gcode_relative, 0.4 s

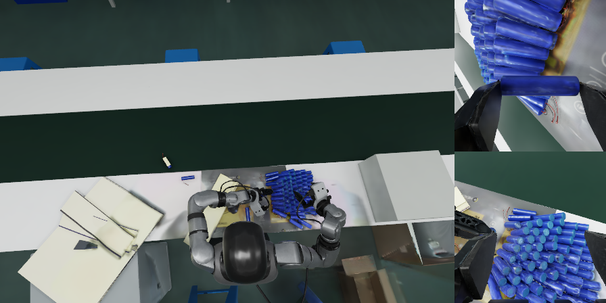R 232 -279 199, 73 32 -60, 37 -93 -4, 80. L 242 -141 62, 15 -73 -66, -13 65 -75, 67. Camera 68 55 1104, 36 -2 -93, -6 -100 0

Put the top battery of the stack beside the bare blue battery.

T2 G91 G1 X-29.4 Y44.3 Z0.3 A5.8 B19.9 C21.7 S54.4
